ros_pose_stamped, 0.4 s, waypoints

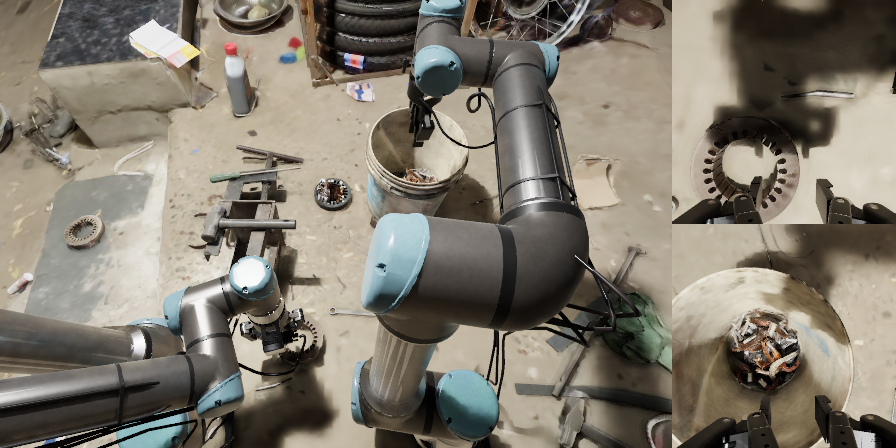R 566 -271 329, 0 1 -100, -100 0 0, 43. L 200 84 74, 0 0 -100, -18 98 0, 51. Camera -120 -47 1004, 56 -2 -83, -7 -100 -2
right_pose: {position: {x: 0.5664, y: -0.2706, z: 0.3291}, orientation: {x: -0.707, y: 0.707, z: 0.001, w: 0.003}}
right_gripper: {position: 0.0427}
left_pose: {position: {x: 0.1998, y: 0.0836, z: 0.0739}, orientation: {x: -0.091, y: 0.996, z: -0.001, w: 0.000}}
left_gripper: {position: 0.0507}

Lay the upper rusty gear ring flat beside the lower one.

right_pose: {position: {x: 0.5664, y: -0.2706, z: 0.3292}, orientation: {x: -0.707, y: 0.707, z: 0.001, w: 0.003}}
right_gripper: {position: 0.0423}
left_pose: {position: {x: 0.1949, y: 0.0814, z: 0.0213}, orientation: {x: -0.091, y: 0.996, z: -0.001, w: 0.000}}
left_gripper: {position: 0.0506}
